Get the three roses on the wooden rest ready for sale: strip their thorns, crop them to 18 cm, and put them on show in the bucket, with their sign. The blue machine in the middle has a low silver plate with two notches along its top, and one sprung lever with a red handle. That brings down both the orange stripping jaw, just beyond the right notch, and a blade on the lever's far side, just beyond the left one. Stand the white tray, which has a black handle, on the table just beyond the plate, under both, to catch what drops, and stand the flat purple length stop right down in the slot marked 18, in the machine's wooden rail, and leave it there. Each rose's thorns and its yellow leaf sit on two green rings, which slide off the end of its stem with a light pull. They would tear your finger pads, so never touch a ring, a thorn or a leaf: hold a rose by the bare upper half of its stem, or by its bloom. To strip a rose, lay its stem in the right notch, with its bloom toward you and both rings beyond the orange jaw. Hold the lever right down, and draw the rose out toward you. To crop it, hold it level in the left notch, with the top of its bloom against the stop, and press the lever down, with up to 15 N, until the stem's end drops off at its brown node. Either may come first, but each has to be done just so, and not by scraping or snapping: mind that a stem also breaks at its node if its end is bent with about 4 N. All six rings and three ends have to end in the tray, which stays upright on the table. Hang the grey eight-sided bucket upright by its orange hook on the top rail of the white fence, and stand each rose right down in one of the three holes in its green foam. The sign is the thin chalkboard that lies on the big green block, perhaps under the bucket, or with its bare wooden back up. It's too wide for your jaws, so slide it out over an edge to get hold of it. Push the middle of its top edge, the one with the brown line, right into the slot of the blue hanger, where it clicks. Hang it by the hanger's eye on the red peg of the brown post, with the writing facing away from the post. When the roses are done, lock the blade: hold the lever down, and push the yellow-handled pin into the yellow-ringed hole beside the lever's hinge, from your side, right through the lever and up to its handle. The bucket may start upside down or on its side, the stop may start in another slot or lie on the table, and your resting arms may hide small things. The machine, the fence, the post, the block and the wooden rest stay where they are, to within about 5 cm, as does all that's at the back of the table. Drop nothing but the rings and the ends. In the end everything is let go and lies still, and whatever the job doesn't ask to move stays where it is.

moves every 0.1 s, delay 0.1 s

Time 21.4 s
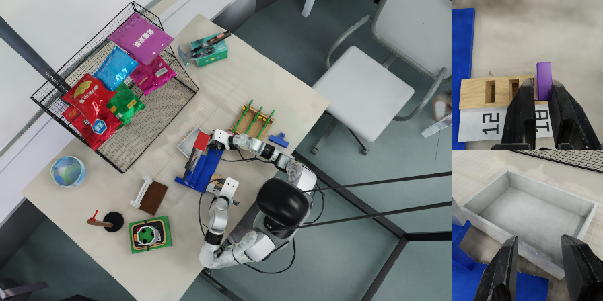C574 R478824354412545515516500599035e559804326 L509814304529572563590502456010e487793237

L499500501495496500492
L499499501495495500492
L499501500497496501492
L499503499e494491498
L499504500e493487493
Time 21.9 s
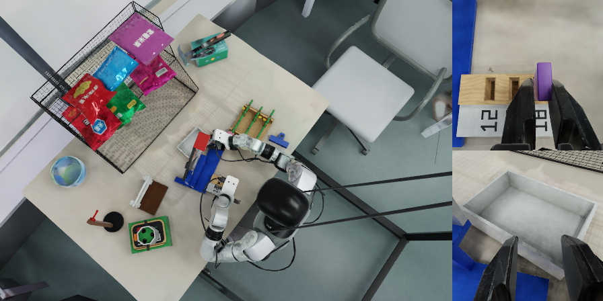C574 R478824354412545515516500599035e559804326 L509814305526576560592501460010e487794241

L500506500
L500506500
L500505500
L499505500
L499505500e498495496
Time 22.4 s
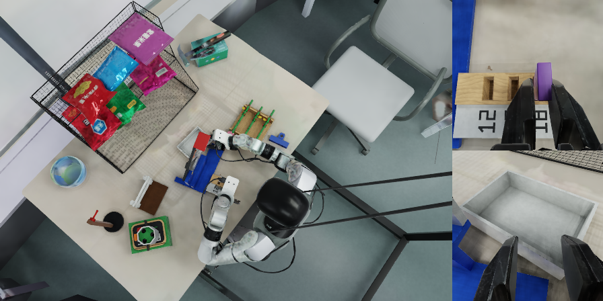C574 R478824354412545515516500599035e559804326 L509816305525576560592501461010e485791239

L499505500e497494496
L500505500
L500505500
L499504500
L499503500
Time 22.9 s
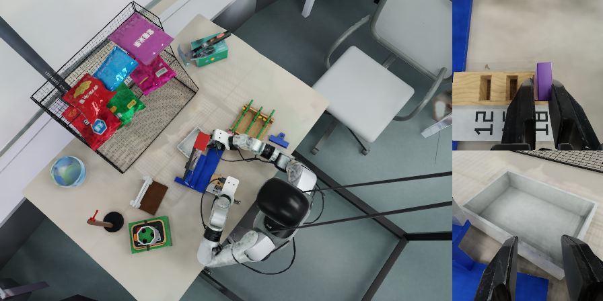C574 R478824354412545515516500599035e559804326 L509818305526576560592500460010e485790238

L499503499
L499503499
L499503499
L499503499
L499503499
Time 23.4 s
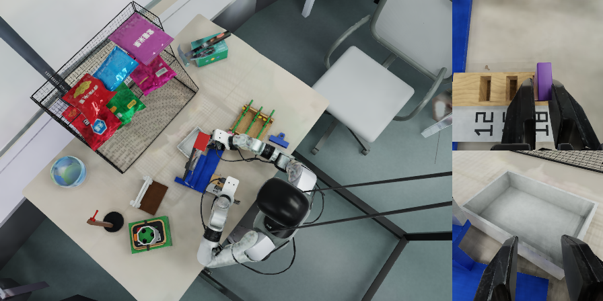C574 R478824354412545515516500599035e559804326 L509818305526575560592500460010e485790238

L499503499
L499503499
L499503499499500500514
L499502499499500500514
L499502499499499499519
L500499500500499500510
L496488491500500500505
L493476482
